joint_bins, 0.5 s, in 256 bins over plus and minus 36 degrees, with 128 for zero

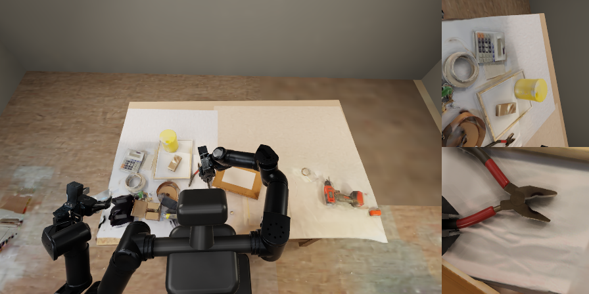R joints -76 -17 103 -75 -153 36 -64, 413 -6 17, 0 1 -100, 20 -98 -1, 11. L joints 36 28 75 -152 26 75 -68, 254 440 277, 74 -30 -60, -38 -93 0, 107. Camera -138 -41 1308, 51 -3 -86, -4 -100 2

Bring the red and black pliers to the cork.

122 122 124 116 119 126 118 0 128 128 128 128 128 128 128 255
